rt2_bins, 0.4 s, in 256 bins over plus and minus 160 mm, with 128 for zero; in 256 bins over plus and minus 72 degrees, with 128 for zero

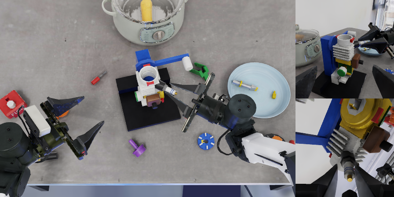R 340 -63 179, 52 85 -3, -78 46 -42, 22. L 265 138 221, 60 -79 -12, -79 -61 2, 79. Camera 2 6 878, 41 -1 -91, -2 -100 0

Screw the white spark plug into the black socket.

0 128 128 128 128 128 128 190 128 128 128 128 128 128 23
